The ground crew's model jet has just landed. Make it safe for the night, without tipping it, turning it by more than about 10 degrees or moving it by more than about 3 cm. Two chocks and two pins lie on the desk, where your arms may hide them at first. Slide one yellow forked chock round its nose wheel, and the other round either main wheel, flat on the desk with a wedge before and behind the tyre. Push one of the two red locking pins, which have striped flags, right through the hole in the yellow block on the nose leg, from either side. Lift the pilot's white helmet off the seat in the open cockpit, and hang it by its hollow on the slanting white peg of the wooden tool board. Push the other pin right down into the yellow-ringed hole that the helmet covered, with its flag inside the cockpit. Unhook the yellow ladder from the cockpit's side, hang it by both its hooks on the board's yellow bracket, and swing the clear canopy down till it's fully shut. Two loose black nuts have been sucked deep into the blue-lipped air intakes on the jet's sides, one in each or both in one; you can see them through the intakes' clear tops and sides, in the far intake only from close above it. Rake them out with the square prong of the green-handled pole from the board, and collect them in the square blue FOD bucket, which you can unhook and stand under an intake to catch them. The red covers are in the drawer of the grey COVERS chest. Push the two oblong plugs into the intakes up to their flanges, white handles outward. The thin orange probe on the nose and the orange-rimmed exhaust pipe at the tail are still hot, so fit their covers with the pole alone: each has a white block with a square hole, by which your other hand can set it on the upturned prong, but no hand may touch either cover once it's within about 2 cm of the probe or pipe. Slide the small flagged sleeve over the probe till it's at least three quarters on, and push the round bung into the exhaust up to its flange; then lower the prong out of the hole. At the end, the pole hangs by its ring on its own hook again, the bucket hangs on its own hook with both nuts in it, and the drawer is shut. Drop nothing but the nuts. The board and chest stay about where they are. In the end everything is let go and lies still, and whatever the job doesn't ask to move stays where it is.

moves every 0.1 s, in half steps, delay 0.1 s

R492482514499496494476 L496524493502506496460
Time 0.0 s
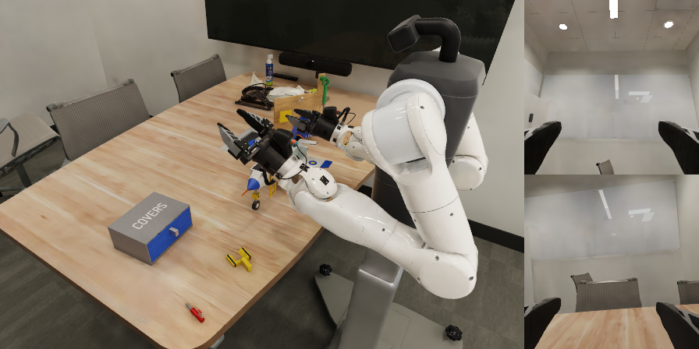C534 R525624528413477544543511590083e645631453 L480585436427446542551500586083e593631366

R486464527496490486476 L489548486508512493460
R481438535500488484488 L486566481505512490465
R478432537500490484500 L486570481503512489484
R478430537501490486500 L486570481501514490494
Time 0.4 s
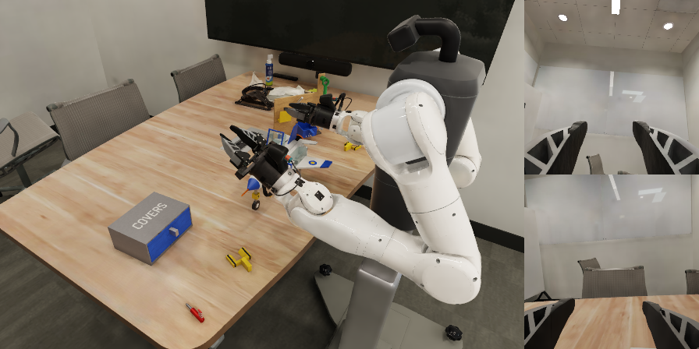C534 R521619533408490539538510592060e643634462 L478594433428448546557492582037e592629361

R475430532501490486500 L487570478499514491500
R472426527501492486500 L487570475498512489500
R470422523501492486500 L487572475497512490500
R483448515503496493500 L492544486497508495500
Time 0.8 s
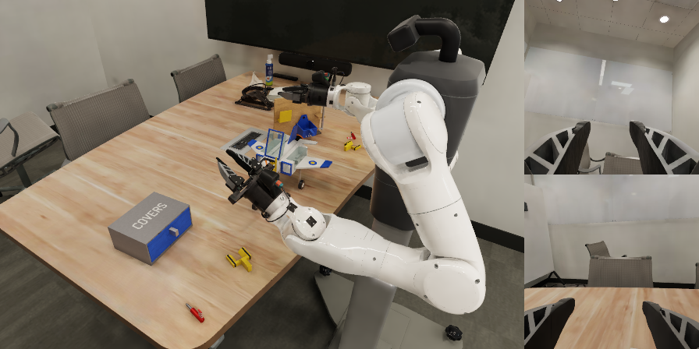C534 R516607538405504532532508594060e634639477 L475608429429453553565488575034e588626354

R481448507503498493500 L492544484493506492500
R469448503497494483500 L494556478494510490500
R462422500499492487500 L491570470491512489500
R477448500501498495500 L496542481494508494500
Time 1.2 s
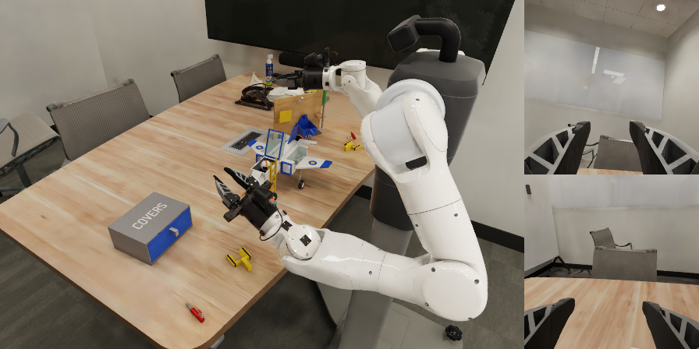C534 R511597540405514528529506595060e622640492 L474619425431459559569486571034e585624348

R475458485501498490500e521444642 L497542480491506494500
R466460467497496480500e522404695 L502556476487510489500
R458454462500496469500e492368711 L499568468483512487500
R463474443500498465500e461374671 L505562469483512487500
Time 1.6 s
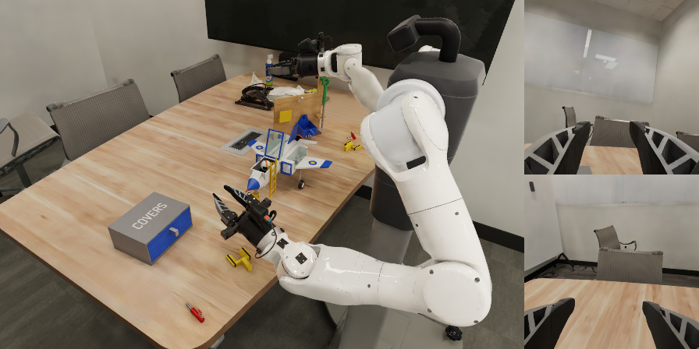C534 R506588537405518526527506596060e618633511 L474629420433468567573487567034e583620343

R472492431500502462500e433392625 L507558470480510486500
R477502420500504462500e414412582 L511554472480508486500
R490518417502504468500e423434551 L513548476481508488500
R497528418503502475500e440450532 L517544478481508488500
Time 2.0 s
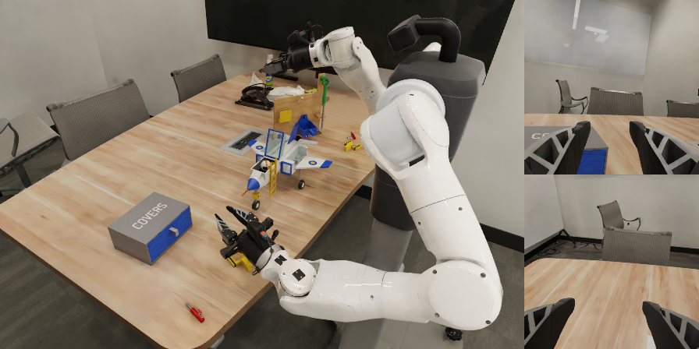C534 R501587525410536526529504596060e609619530 L475641414436484575577489563034e581613337

R499528421501500483500 L517540478480506486500
R500514458500500493500 L511524487489504493500
R503520458500500496500e500450535 L511518491487504494500
R509536453498504492500e505404562 L518530487482504490500
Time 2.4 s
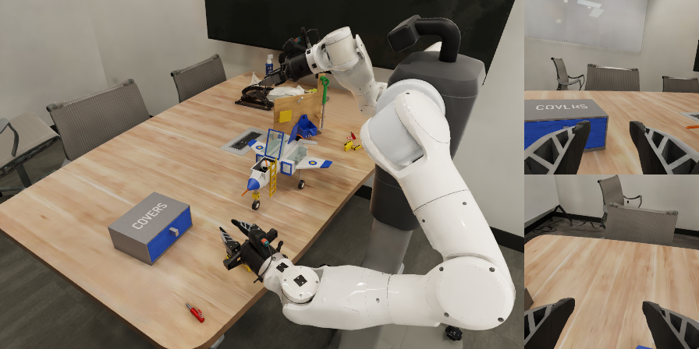C534 R501592513415546527531502595060e600611534 L478648411438498579578490561034e581608333

R510540447503500489500 L518530484481504488500
R512540451504500491500 L519530486478504487500
R515544451501502490500e475388532 L521526488477506488500
R515544456502504492500e466386521 L523524491479506489500
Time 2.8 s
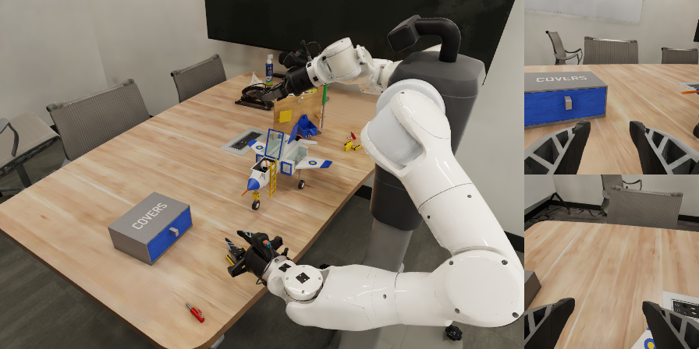C534 R503600504419551528533502594060e600595543 L481654408441513579579492561034e582602330

R514542461503504493500 L518522491482502490500
R516548457502502492500 L519522493481502488500
R516550457502502492500 L519522496479504489500
R512530477 L511510498488502496500
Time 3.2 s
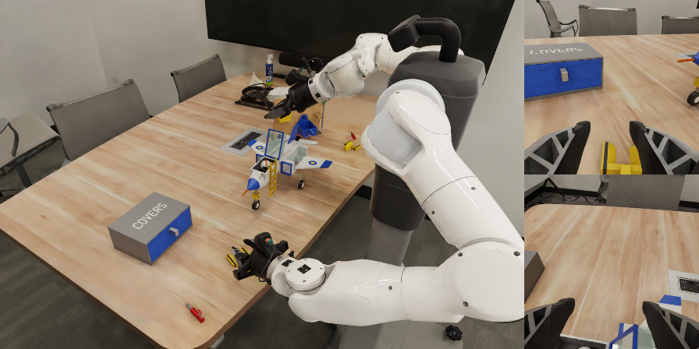C534 R506612493423557530537501593060e590573544 L486660405445532577580495559034e582596327

R511532479501504495500e463444481 L509510499489502493500
R514548468496506493500e443432464 L512518497481502488500
R514554466500504493500 L515518498479502489500e506492499
R510532485502504496500 L510508501490500495500e512504504
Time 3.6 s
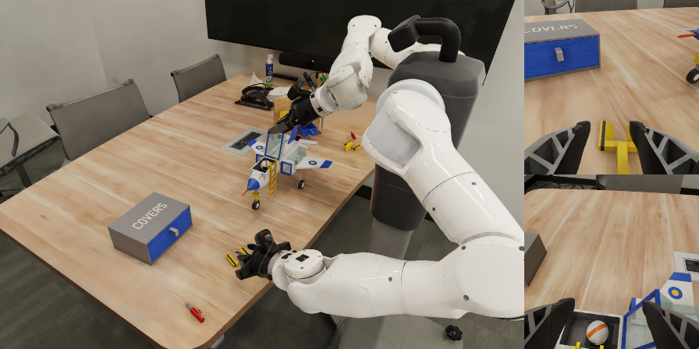C534 R509621486427561531540501592060e580562539 L489664405449545573581496559034e581593325

R508536483500504493500e461474467 L505506501490500495500
R509546480498508492500e455474460 L507514500485502490500
R506544480499506494500 L507512503485502490500
R505538485499506494500 L505510501487500494500e502508503
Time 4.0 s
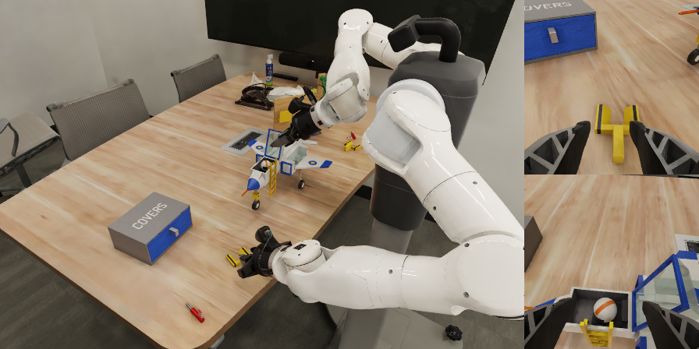C534 R512629482431565533544500590060e571557532 L490667404452555568581497559034e581592325

R505524492e477480474 L504502502493500497500e511512507
R502520496500504496500e483474475 L502504503492500495500
R496516498501504497500 L502508503489500493500
R498520497498504497500 L500506504490502495500
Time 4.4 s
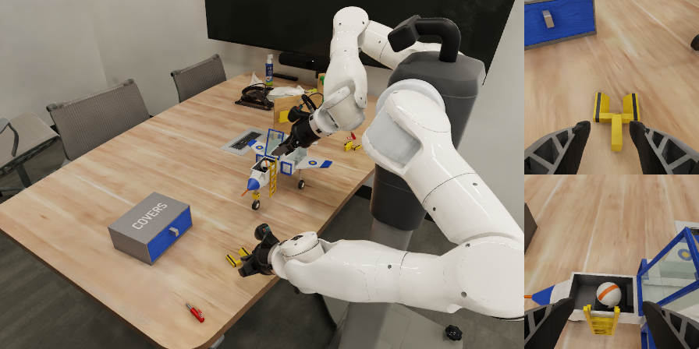C534 R512635480435567535547500588060e566555527 L491669404455563563580498559034e581593326

R500520496e485482479 L500504504492502495500
R500518496498504497500e483472473 L499504503492500495500e497510502
R496508500 L499504503493500497500e498512504
R497506502 L500502504
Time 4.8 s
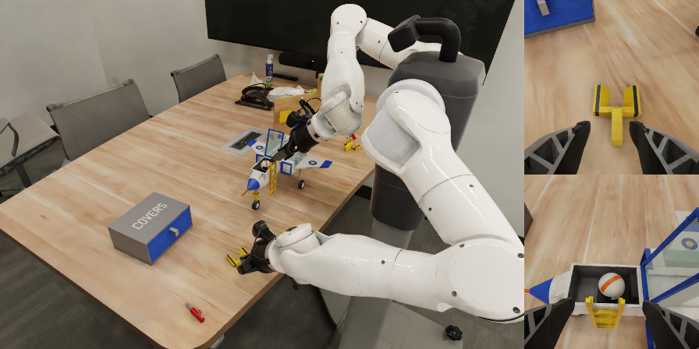C534 R513638479438570535549500587060e564552523 L491670404458569559581499559034e578594325

Re493472481 L502506503491500494500
Re493462474 L502512503485500490500
R495494503 L501504506491500496500
R497496502 L500500504
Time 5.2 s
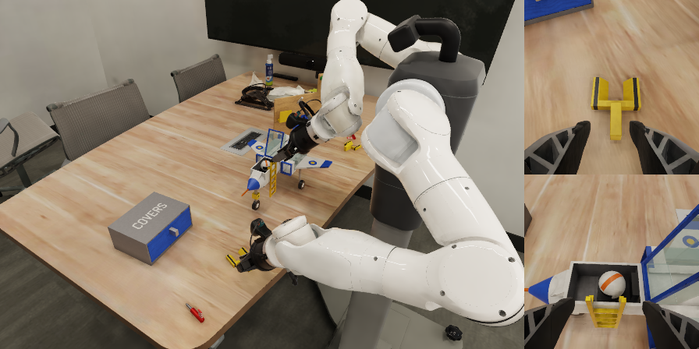C534 R513639479438570535549500587060e562549520 L491672405460574554581500559034e575595325

hold
hold
hold
hold
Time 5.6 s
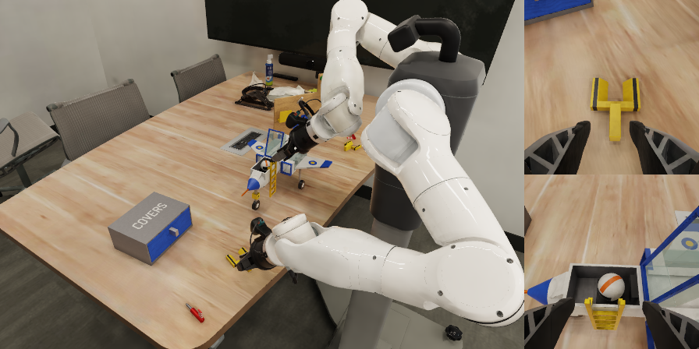C534 R512639479438570536549500587060e562548520 L491672405460575553580500559034e575595325

hold
hold
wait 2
R498512501
R495524503
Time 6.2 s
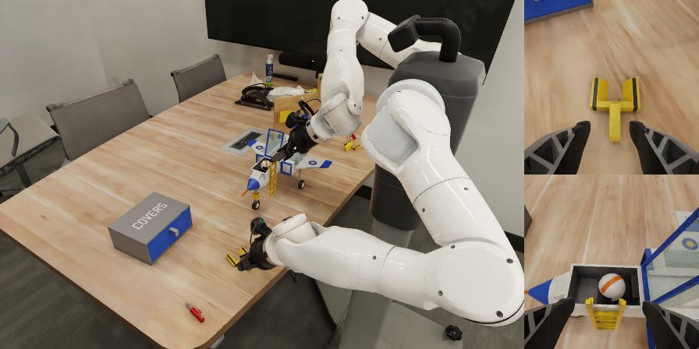C534 R512639479437569535549500587060e562548519 L491672405460575553580500559034e575595325

R491526505
R491520505e492494486
R491516505e492488484
R492506507
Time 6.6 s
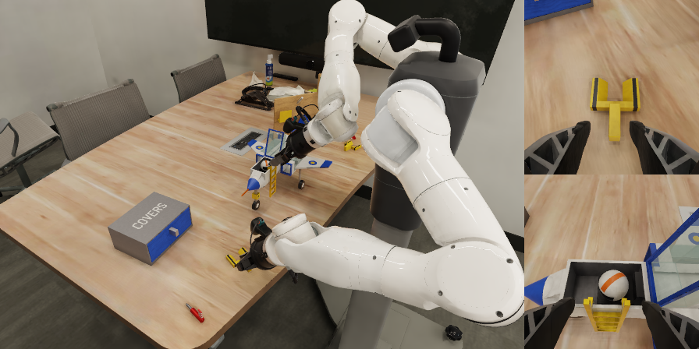C534 R510644480438570535549500587060e561549518 L491672405460575553580500559034e575595325

R494506506
R493508504
R491512505
R493512504e496498493
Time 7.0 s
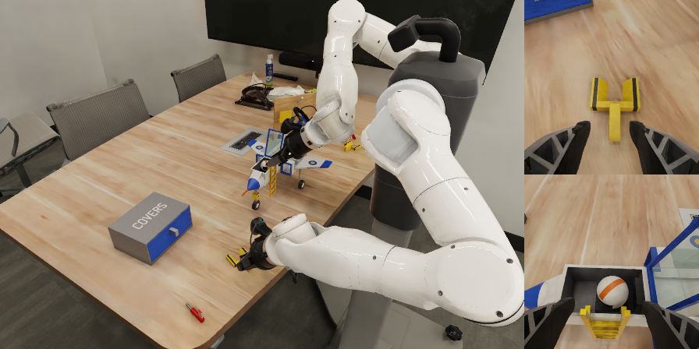C534 R509645481437569536549500587060e560548517 L491672405460575553580500559034e575595325

R497508502499500498460e498496492
R497500502500502500460
R499500503500502500460
R500500500500500500464
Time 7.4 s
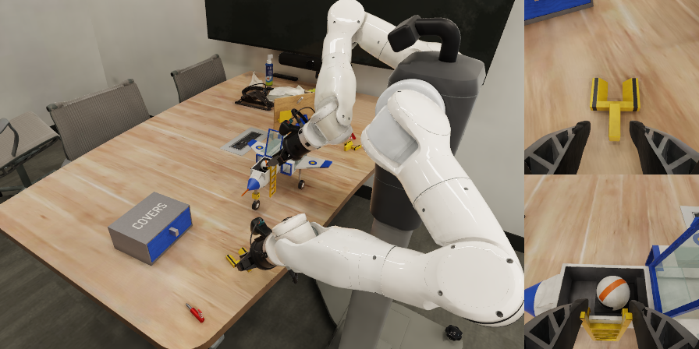C534 R508646481438570535550500587037e560548516 L491672405460575553580500559034e575595325

R500500500500500500464
R500500500500500500464
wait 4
R500484500
R500468500
R521468488
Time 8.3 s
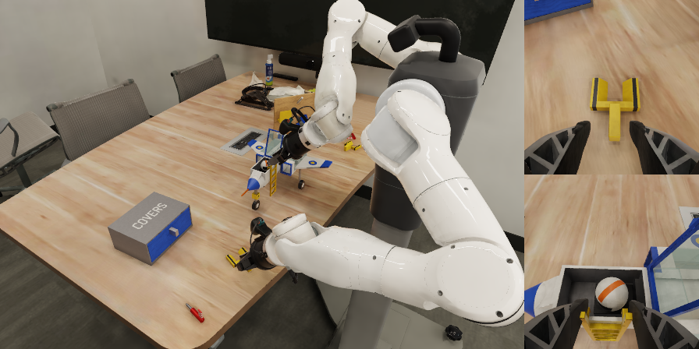C534 R508644482438570536550500587037e561547516 L491672405460575553580500559034e575595325

R539476476
R553464475496488493490
R553444484492480486490
R538416512492482486490
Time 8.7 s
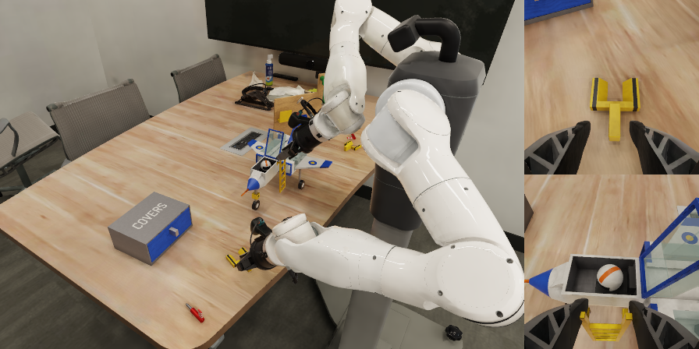C534 R515639479439572533547500588037e563543518 L491672405460575553580500559034e575595325

R524400532493486488490e628454577
R510398550494492494490
R504404561495494496490
R501416574498496497490
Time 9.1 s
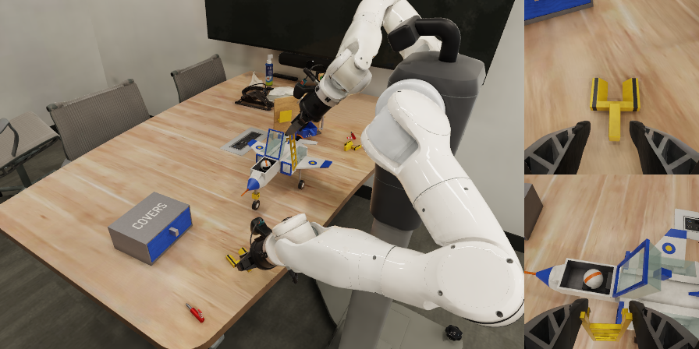C534 R521621485444579523538500593037e588535533 L491672405460575553580500559034e575595325

R494422586499500498490e603530543
R494444579e575538532
R494462567497504499490
R496470563499504498490
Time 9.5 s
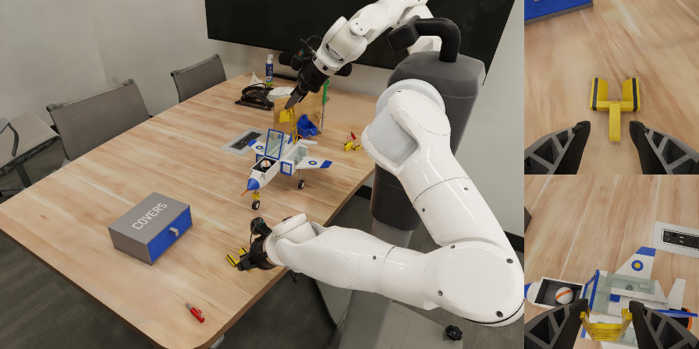C534 R521606501446581522536499593037e610539542 L491672405460575553580500559034e575595325

R496480540
R495490543500504500490
R497492560501504497490
R497490572499506498490
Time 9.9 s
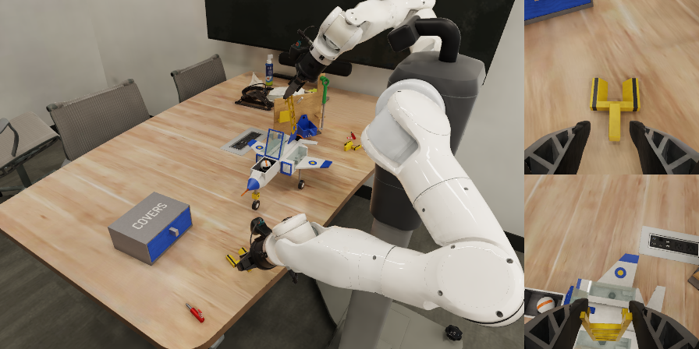C534 R521602514448582523539498592037e617542544 L491672405460575553580500559034e575595325

R498492543
R499500545500506500490
R499506559502508499490
R499510571502510499490
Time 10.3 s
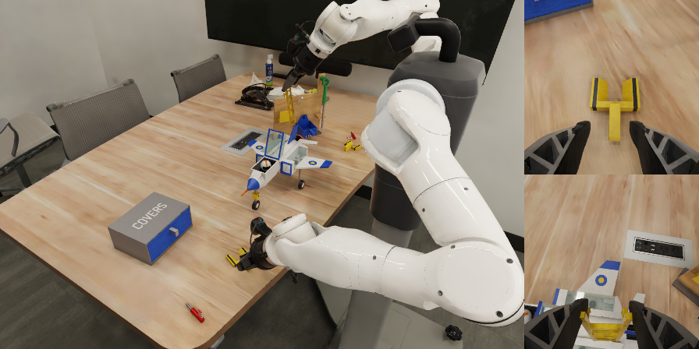C534 R520601526449582526542498591037e622546545 L491672405460575553580500559034e575595325

R501510544e511524507
R503516543500506500490e511526507
R501522556501508502490
R503528566500510500490
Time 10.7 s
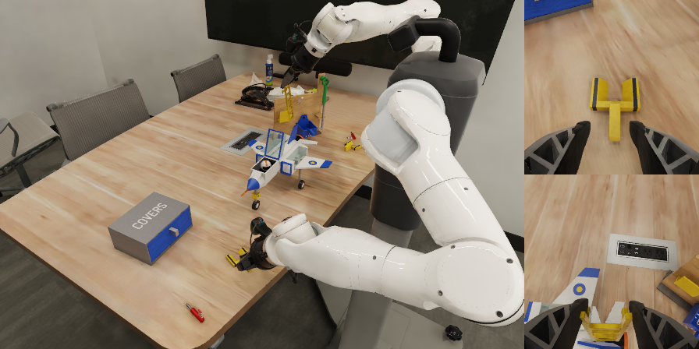C534 R520603537450581530547496588037e624550546 L491672405460575553580500559034e575595325

R503520540499506498490
R505524539500508500490
R505534551501510502490
R509544560500514500490
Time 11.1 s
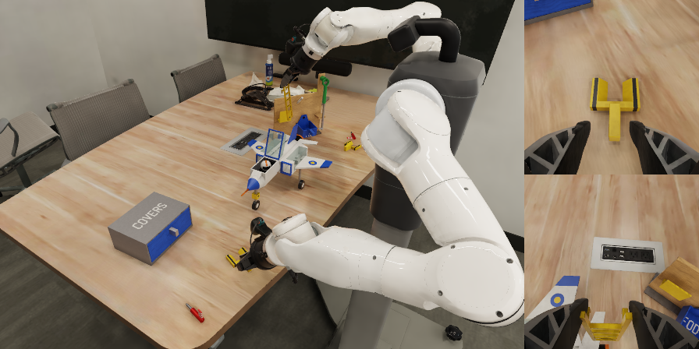C534 R520607548451580534552496585037e627554546 L491672405460575553580500559034e575595325

R506528536500508500490
R506532534500510500490
R506542545502514503490
R512552554501514502490
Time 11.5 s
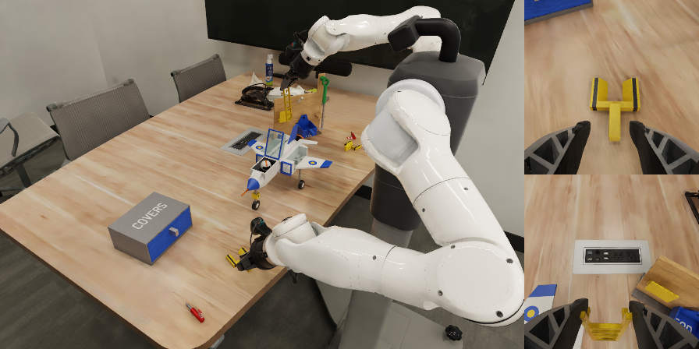C534 R521613558453579539559496580037e628556547 L491672405460575553580500559034e575595325

R510536532500508500490
R510536532501512502490
R508546540502516503490
R515558547503518501490e493526504
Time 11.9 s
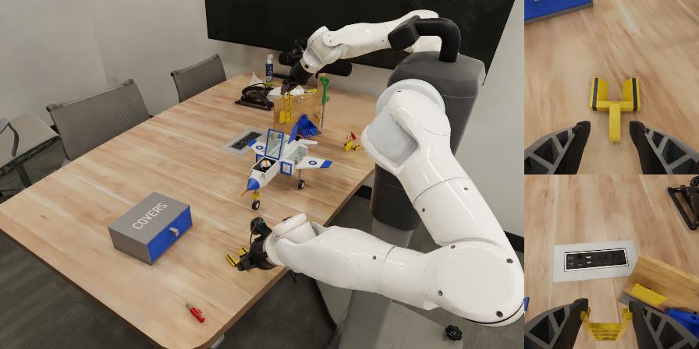C534 R523621567455577545567496574037e628559547 L491672405460575553580500559034e575595325

R510540529503512501490e495522503
R509540527502516503490
R507542535503520505490
R511548533502520503490
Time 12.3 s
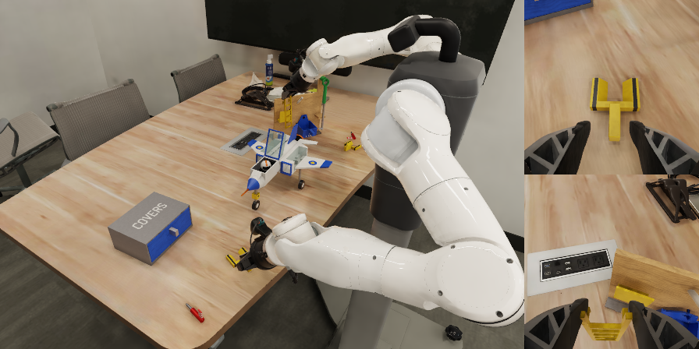C534 R524628574458575551575496567037e627562548 L491672405460575553580500559034e575595325

R508534521501514502490
R504528519501512502490
R501524521503516505490
R504522519504516502490
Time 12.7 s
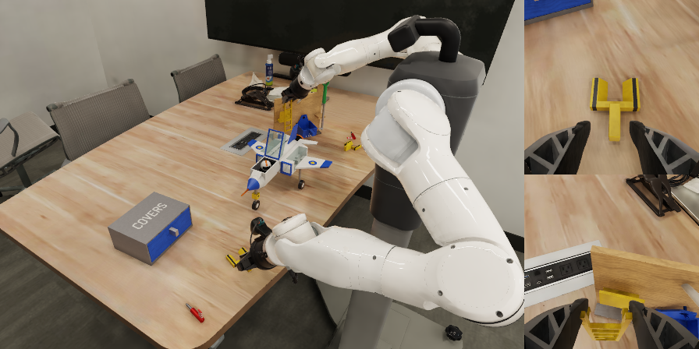C534 R526636581463572558583498555037e623564549 L491672405460575553580500559034e575595325

R503520512503512501490
R501516509501508502490
R502512503
R501510506501506502490
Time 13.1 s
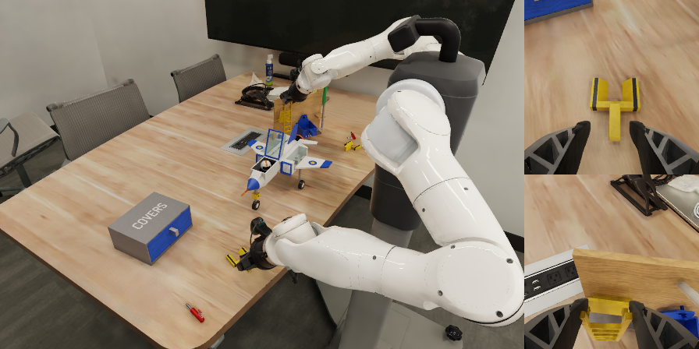C534 R526639584467571562587498549037e620565549 L491672405460575553580500559034e575595325

R498510508502510503490
R498512508501510502490
R500510507501510502490
R500506504
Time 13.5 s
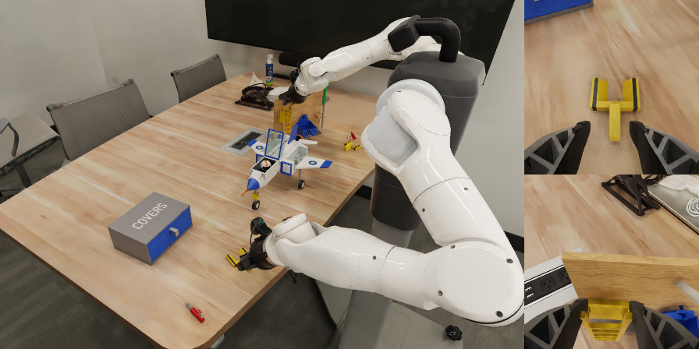C534 R526640585469569565590499543037e618565549 L491672405460575553580500559034e575595325

hold
hold
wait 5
R497500507
R494502513
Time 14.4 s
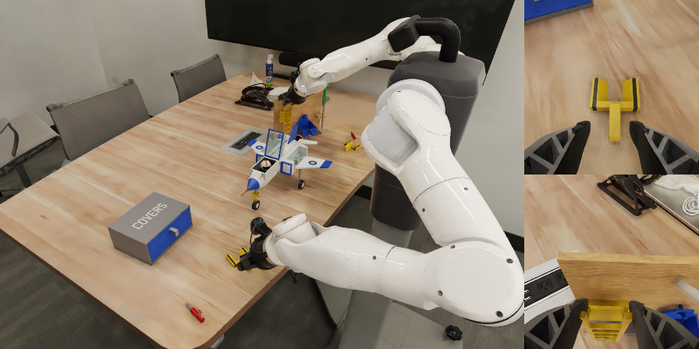C534 R526641586471569566591500541037e617565549 L491672405460575553580500559034e575595325

R493504516
R495506515
R498504508
R499508503
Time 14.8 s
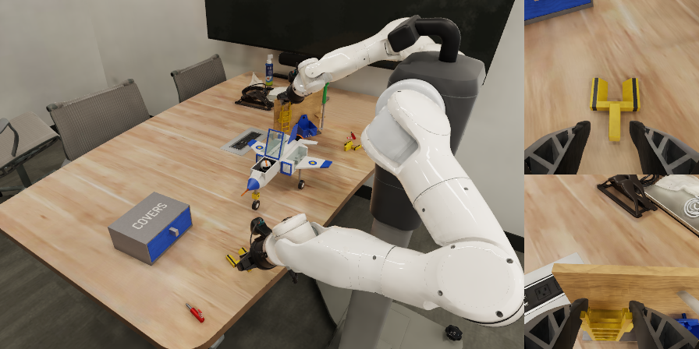C534 R525642589471569566591500541037e616566549 L491672405460575553580500559034e575595325

R500512500
R500508500
R501510502
R501514502
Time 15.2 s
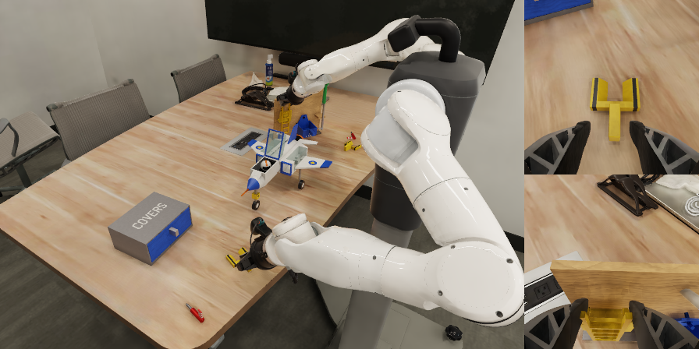C534 R525643589470569566591500541037e615566549 L491672405460575553580500559034e575595325

R503512501
R503506501499500498521
R500502500499500498521
R500500500500500500517
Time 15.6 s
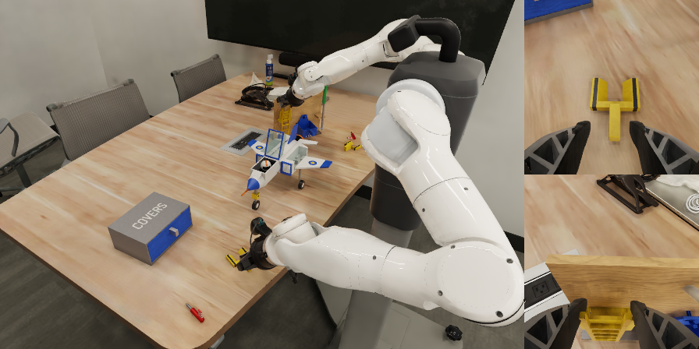C534 R525645589471569566591500541047e614566549 L491672405460575553580500559034e575595325

hold
hold
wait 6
L500512504
L501524509500502500500
